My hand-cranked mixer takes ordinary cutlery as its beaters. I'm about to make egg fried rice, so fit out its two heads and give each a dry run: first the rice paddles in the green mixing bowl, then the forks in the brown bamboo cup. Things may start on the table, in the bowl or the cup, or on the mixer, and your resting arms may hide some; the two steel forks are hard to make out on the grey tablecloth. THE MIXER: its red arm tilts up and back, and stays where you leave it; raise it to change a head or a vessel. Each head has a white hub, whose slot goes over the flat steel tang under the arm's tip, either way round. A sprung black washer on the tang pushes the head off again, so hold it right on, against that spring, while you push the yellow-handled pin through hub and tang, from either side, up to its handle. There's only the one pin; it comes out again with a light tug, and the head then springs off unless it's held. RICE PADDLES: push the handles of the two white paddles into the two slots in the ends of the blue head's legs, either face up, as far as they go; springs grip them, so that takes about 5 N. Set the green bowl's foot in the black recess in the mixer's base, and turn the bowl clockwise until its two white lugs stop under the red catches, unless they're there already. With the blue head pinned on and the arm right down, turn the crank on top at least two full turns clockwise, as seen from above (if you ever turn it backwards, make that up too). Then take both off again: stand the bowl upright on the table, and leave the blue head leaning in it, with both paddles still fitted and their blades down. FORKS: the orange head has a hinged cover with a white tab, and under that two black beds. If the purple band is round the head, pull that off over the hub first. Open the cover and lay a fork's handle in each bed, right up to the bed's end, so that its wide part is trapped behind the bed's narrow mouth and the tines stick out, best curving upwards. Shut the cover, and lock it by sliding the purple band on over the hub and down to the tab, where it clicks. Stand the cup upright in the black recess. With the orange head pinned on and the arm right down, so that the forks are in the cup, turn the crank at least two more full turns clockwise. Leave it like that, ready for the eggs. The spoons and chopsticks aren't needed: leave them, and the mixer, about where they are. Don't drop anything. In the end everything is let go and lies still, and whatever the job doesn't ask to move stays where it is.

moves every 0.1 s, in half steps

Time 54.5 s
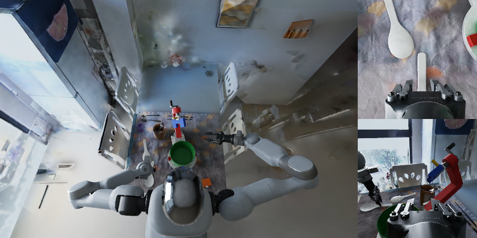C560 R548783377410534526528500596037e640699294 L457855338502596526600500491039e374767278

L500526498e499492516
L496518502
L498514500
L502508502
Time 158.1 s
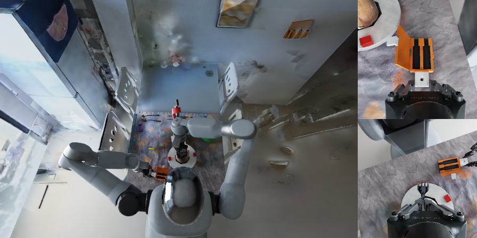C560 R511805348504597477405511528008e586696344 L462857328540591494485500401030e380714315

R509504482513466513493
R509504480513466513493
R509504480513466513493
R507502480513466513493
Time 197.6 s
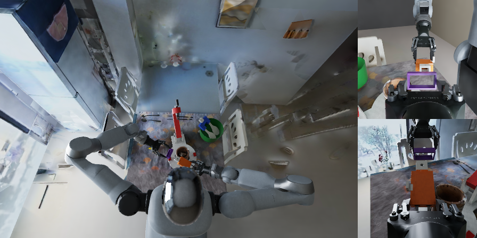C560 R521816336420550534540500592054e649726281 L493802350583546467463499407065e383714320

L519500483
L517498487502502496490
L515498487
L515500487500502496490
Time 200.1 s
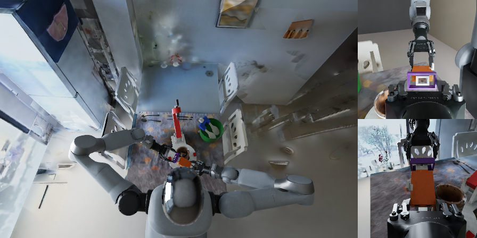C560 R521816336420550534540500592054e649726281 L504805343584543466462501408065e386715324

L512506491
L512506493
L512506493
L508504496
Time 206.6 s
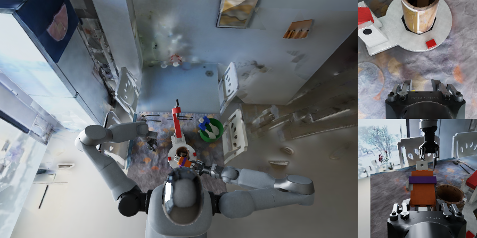C560 R521816336420550534540500592054e649726281 L465837372526596493481498402045e399701332

L463536528505494524492
L467534523505496524494
L479520515503498514500e515508513
L483516513502498510493e510506510
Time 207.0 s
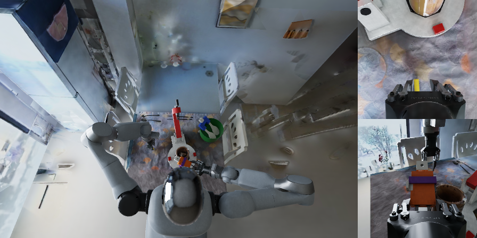C560 R521816336420550534540500592054e649726281 L459844377512599496484499401037e405702337

L481516515504496510493
L483516513505496512495
L484514509502498510500
L488512509500498508500
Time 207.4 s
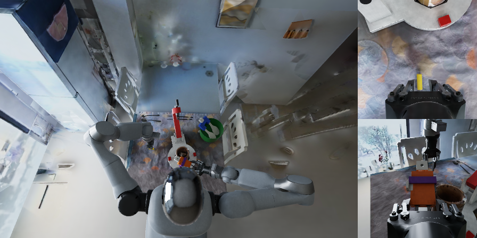C560 R521816336420550534540500592054e649726281 L457846379506600499486500401032e408703339

L486512509500498508500e525494513
L488512509502498508500e529490513
L486510511502498508500
L488506509502498506500
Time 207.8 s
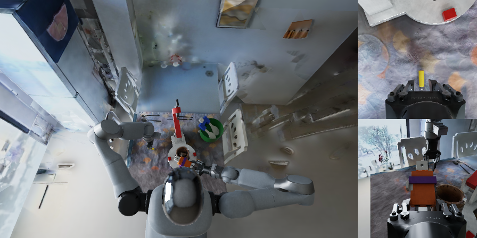C560 R521816336420550534540500592054e649726281 L455848381501600500487500401032e412702342

L492504504
L496502500e508494504
Le508494504
hold
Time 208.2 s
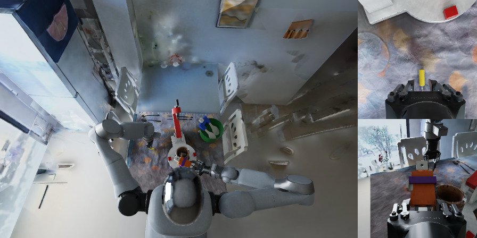C560 R521816336420550534540500592054e649726281 L454849381500600500487500401032e413702342

hold
hold
L496522500
L496538498500496500500
L496540492
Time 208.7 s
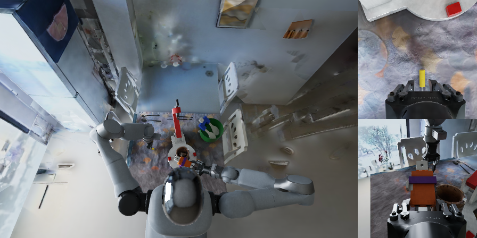C560 R521816336420550534540500592054e649726281 L453853381500600500488501401032e413705343

L498528498498498500493
L500524502500500500493e521506513
L502518500500500500495e523502511
L498514498
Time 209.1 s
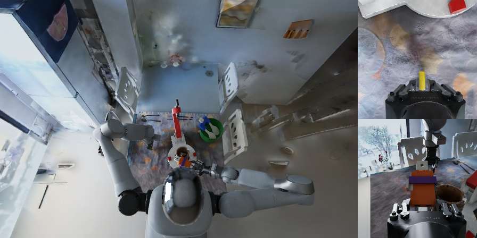C560 R521816336420550534540500592054e649726281 L453857381500600500489500401025e416707345

L500510498
L500506498
L500504498500500500474
L500502498500500500474e510496504
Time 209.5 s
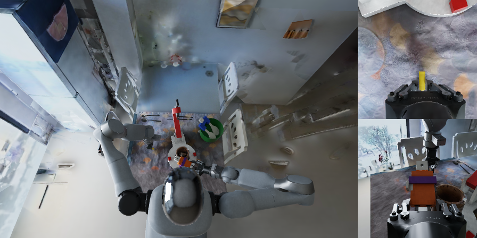C560 R521816336420550534540500592054e649726281 L453858381500600501489501401015e416707346

L500502498498500500484e510496504
L500502496498500500487
L500502498500500500487
L502502498500500500487
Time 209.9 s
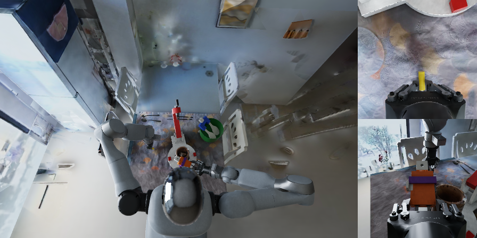C560 R521816336420550534540500592054e649726281 L453858381500600500489500401013e417707346

L500488498
L500474498
L500478500
L500492498
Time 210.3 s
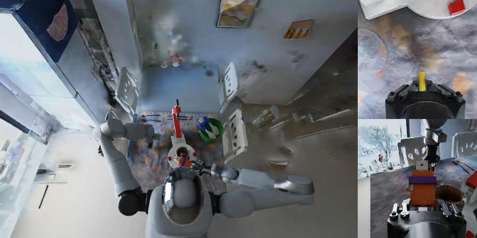C560 R521816336420550534540500592054e649726281 L453855381500600501489501401013e417704345

L498500496
hold
hold
hold
hold
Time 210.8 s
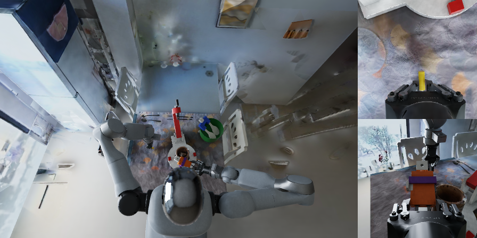C560 R521816336420550534540500592054e649726281 L453855381500600500489500401013e417704345

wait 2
L504470500500500498490
L506440502502500496490
L508424504502500494490
L504456498
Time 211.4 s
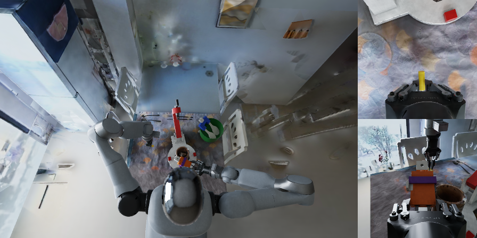C560 R521816336420550534540500592054e649726281 L454844381502600501489501401013e413697340

R497498514500508502490 L516460505505502488490
R493494528500516504490 L528448507509502478490
R491492522500514504490 L525446511509502478490
R487490521500514504490 L530448511509504476490
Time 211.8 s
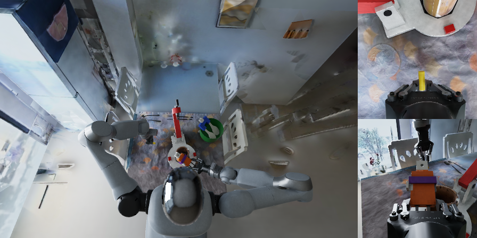C560 R521815342424549542549501587054e648726285 L459835383517598506488508401013e406693333

R487490527500518504490 L537444512509504472490
R487490519500512504490 L527456511507502480490
R487490517500512504490 L527456511509502480490
R489490528500518504490 L537444512511504472490
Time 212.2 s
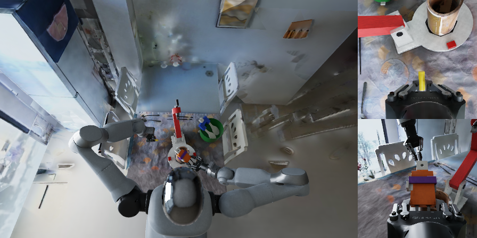C560 R520814348428547551559501581054e647727292 L465825386534594511488516402013e397693326

R487490519500514504490 L527454513509502478490
R485490519500514504490 L527454511507502478490
R487490527500518504490 L537444512509502472490
R487490519500512504490 L525456513509502478490
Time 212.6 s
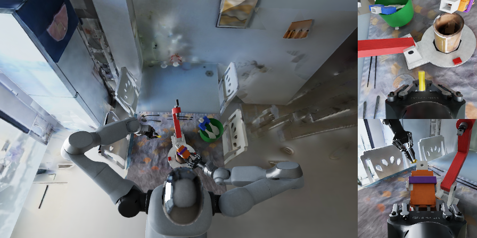C560 R518812353434546560568502573054e644729300 L471814388550585516490524403013e389695318

R487490517500512504490 L527454511509502478490
R487490529500518504490 L535444514511502473490
R485490519500512504490 L527454515509502478490
R485490519500512504490 L529454513507502478490
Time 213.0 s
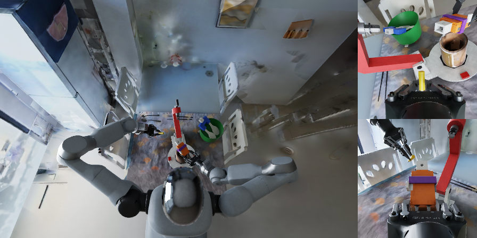C560 R517811359440544567576504565054e640731307 L477805391563575520493531405013e384698314

R489490528500520504490 L533444517509502474490
R485490519500514504490 L523456513509500480490
R485490517500512506490 L523456513509500478490
R489490528500518506490 L533444513509502472490
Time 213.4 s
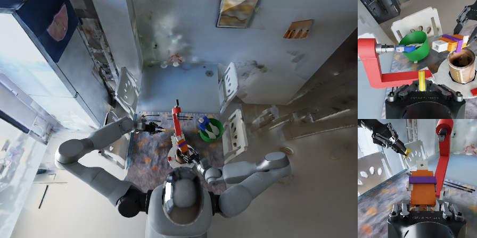C560 R516810363447543573582506557054e637735314 L482796393574563523497537407013e381701311

R489492523500514504490 L525456515507502478490
R487492525502512502490 L523456517509502478490
R491492530502518504490 L531446517511502473490
R489490525500514504490 L523458515507500480490
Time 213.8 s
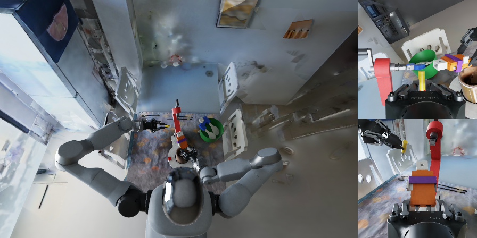C560 R515808369455541579588507546054e631739322 L489785395585547525502543410013e380705310

R489492523500514504490 L523456515507500478490
R489490532502518504490 L529444517509502472490
R487494525500514504490 L521458513507500478490
R489490527500510502490 L521462515507500482490
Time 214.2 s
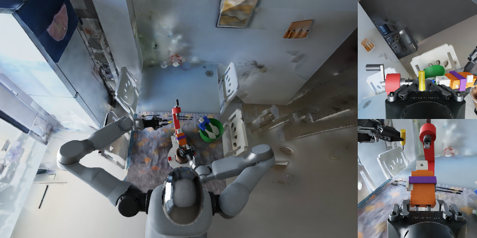C560 R513807375464541584593509536054e624743328 L494775398592530526510547412013e380708312

R493486532500512502490 L525456513509502480490
R491484532502510502490 L523458513507502480490e496532510
R491488520502506502490 L514476509503500486490e492534502
R495492518500506502490 L515488511504500490490
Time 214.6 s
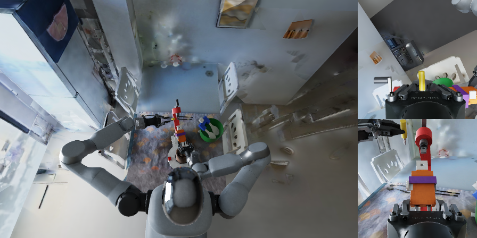C560 R511805380468540586595510530054e620744332 L498768400595517526515549414013e380713314

R495490520e494512502 L519496511504500492490
R495488522502504502490e496512500 L521500511504500494490
R499492518 L516500509e502526510
R499494514500504500490 L516500507502502496490e498530508
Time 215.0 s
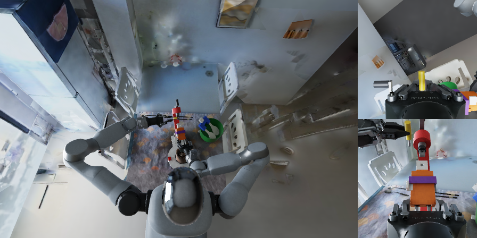C560 R511803383470540587595511528054e619746332 L503767401596513526516550415013e381715317

R497492512 L512498507
R495490514502504500490 L510502508502500496490
R497490516 L514498507
R496492510 L508502506e498524504
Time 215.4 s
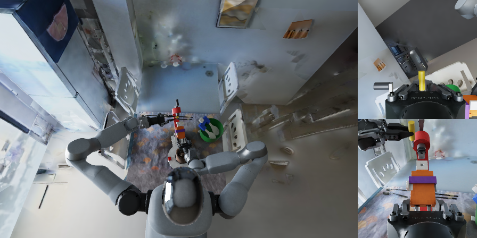C560 R510802385472540587596511526054e617746334 L505767403596510525517551415013e382718318

R500494506 L504500504e496522498
R500496504 L496500504
R500496504
R500498504
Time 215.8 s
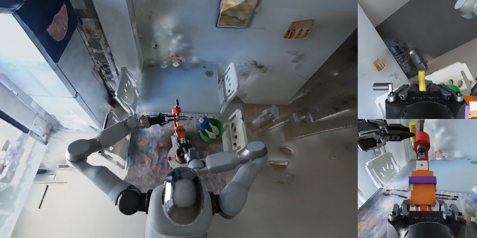C560 R510802385472540587596511526054e617745334 L505767403596510525517551415013e381720318

hold
hold
hold
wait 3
R498496504 L506500500
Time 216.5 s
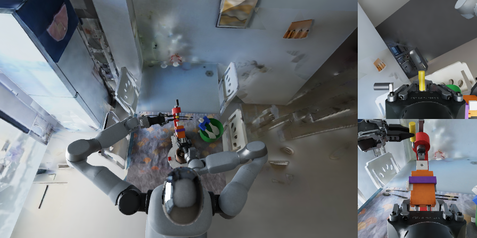C560 R510802386472540587596511526054e617745334 L505767403596510526517551416013e381720318

R498492510 L512502499
R499490512 L518502497
R498492510 L520502495e502518504
R498496508 L520500495e500520502
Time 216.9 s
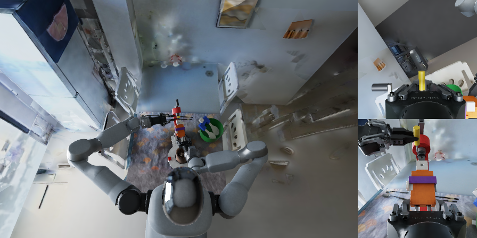C560 R510800388472540587596511526054e617744334 L507768404596510526517551416013e382722319

R498496508 L516498497
R498496508 L516500497
R498494508 L520500495
R498494508 L516500495
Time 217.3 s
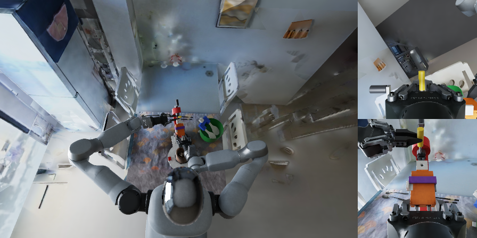C560 R509799389472540587596511526054e617744334 L510768404596510526518551416013e382723320

R496494510 L510500496
R498496506 L506500496e498510498
R500498504 L504500496e498510496
hold
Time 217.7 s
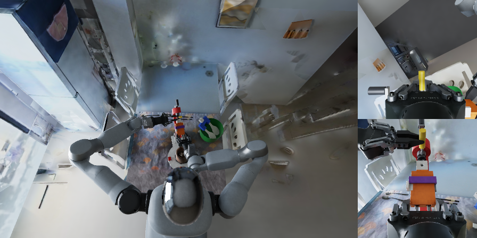C560 R509799390472540587596510526054e617743334 L510768403596510526517551416013e382724320

hold
hold
hold
hold
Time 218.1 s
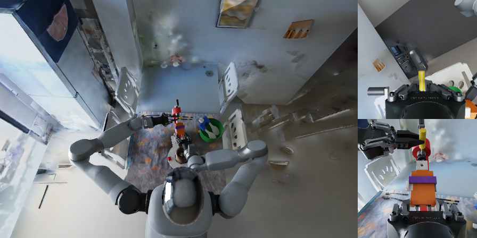C560 R509799390472540587596511526054e617743334 L511767403596510526517551416013e382724320

hold
hold
R498496508 L500504502498498500490
R497492514 L500506504
R497488516 L498506504
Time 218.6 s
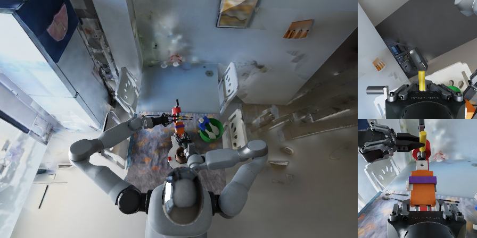C560 R509798392472540587596511526054e617743335 L511768403596510526518550415013e382724320

R498492510 L498502504
R498494510 L498502504
R497492512 L500504504
R497490514 L500506504
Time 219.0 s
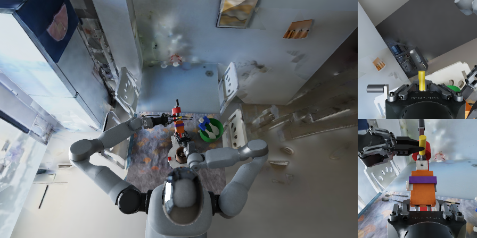C560 R508797394472540587596511526054e617742335 L510769404596510526518550415013e382724320

R497490516 L500506504
R498494510 L500504504
R498496506
R500496504
R500496504
R500496504
R500496504
R500496504
R500496504
R500498502
R500498502
R500496502
R500496504
R500498504
R500498502 L500502502500498502490
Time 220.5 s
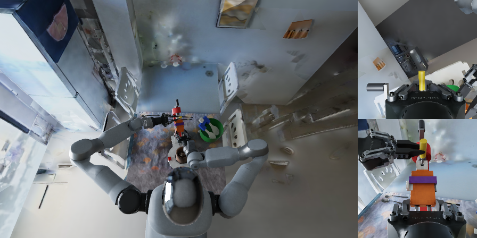C560 R508796395472540587596510526054e617741335 L510770404596510527518550415013e382725321

R500496502 L498506502
R500496504 L498506500
R500498502 L498508504
R500498502 L496510506
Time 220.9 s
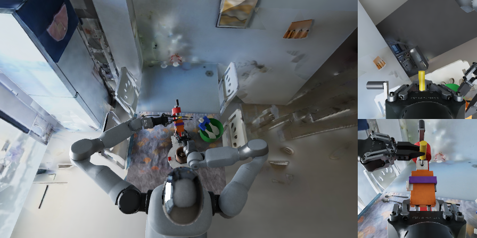C560 R508796395472540587596510526054e617741335 L510770405596511527518550415013e383725321

R500496502 L496512506
R500496504 L494516510
R500498504 L495520512
R500498502 L494516508
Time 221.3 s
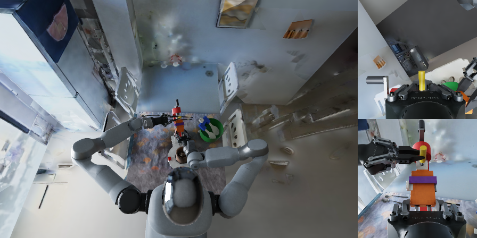C560 R508796395472540587596510526054e617741335 L509773406596510527518550415013e384726322

R500496502 L496514506
R500496502 L496514508
R500498502 L494518510
R500498502 L494516508
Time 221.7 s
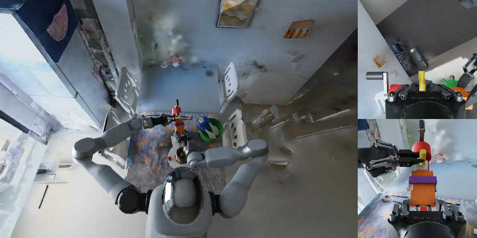C560 R508796395472540587596510526054e617741335 L509776407596510527518550415013e384727323

R500496504 L494516508
R500496502 L496512506
R500498502 L498506504
R500498504 L498506502
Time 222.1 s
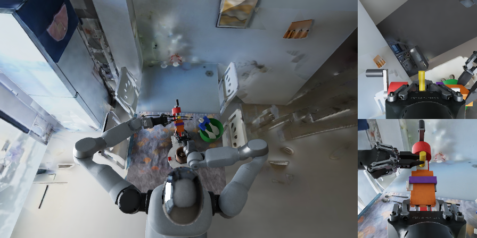C560 R508796395472540587596510526054e617741335 L508777408596510527518550416013e385727324

R500496502 L498506502
R500496502 L498506502
R500498502 L498506502
R500498502 L498506502
R500498502 L498506502
R500498502 L498506502
R500498502 L498506502
R500498502 L498506502
R500498502 L498506502
R500498502 L498506502
R500498502 L498506502
R500498502502500502520 L498506502498500502519
R500498502502500502520 L498506502498500502519
R500500500500500502518 L498504502498500502516
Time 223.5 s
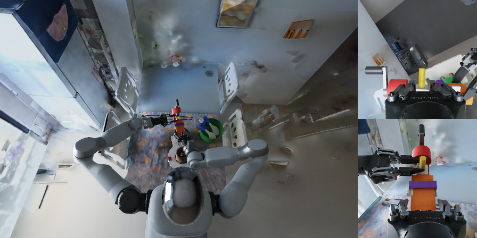C560 R508795396472538588596511526069e617741335 L508778408596512527518550415028e385727324

R502510494496500500506 L500496500500500498505
R500508494 L500494500
R500504496
R500504496
R500504496
